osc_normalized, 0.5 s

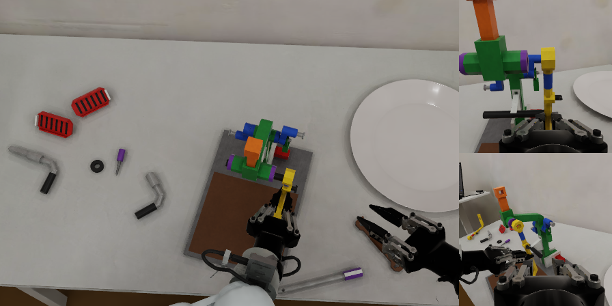R 419 -209 221, 58 72 -37, 73 -67 -16, 34. L 483 -74 133, 90 -20 -39, -22 -98 -1, 12. Camera 113 -1 1092, 42 3 -91, 8 -100 0

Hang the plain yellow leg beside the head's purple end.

[0.000, 0.000, 0.000, 0.000, 0.000, 0.000, 0.23, 0.001, 0.047, -0.005, -0.003, 0.004, 0.004, 1.00]
